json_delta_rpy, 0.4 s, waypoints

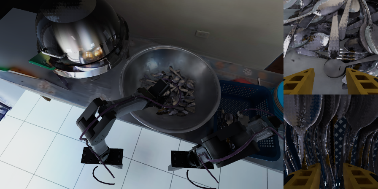R 117 -438 60, 15 -2 -99, -20 -98 -1, 28. L 303 -55 84, 45 -27 -85, -54 -84 -2, 41. Camera -102 12 909, 46 3 -89, 4 -100 -1

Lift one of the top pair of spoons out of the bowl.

{"right": {"position": {"x": 6.3, "y": -3.1, "z": 62.7}, "rotation": {"roll": -0.1, "pitch": -0.1, "yaw": 0.0}, "grip": 0.31}, "left": {"position": {"x": 29.6, "y": -26.9, "z": -17.5}, "rotation": {"roll": -1.5, "pitch": -1.4, "yaw": -1.6}, "grip": 0.43}}
